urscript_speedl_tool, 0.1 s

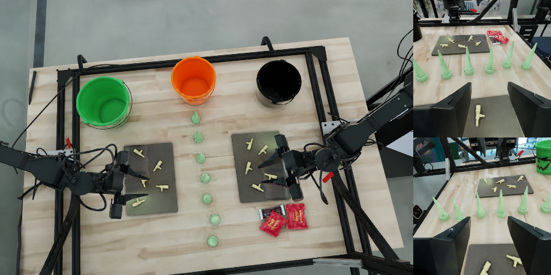R 153 870 119, -91 35 -21, -17 14 98, 41. L -191 886 85, 91 40 -4, -3 -3 -100, 40. Camera 1035, -1 97 25, 100 1 0

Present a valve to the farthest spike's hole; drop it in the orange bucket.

speedl(in_tool([-0.017, -0.034, 0.037, 0.06, -0.23, -0.14]), a=5) # right
rq_move(126) # right
speedl(in_tool([-0.004, 0.045, 0.034, -0.07, -0.16, 0.07]), a=5) # left
rq_move(129) # left
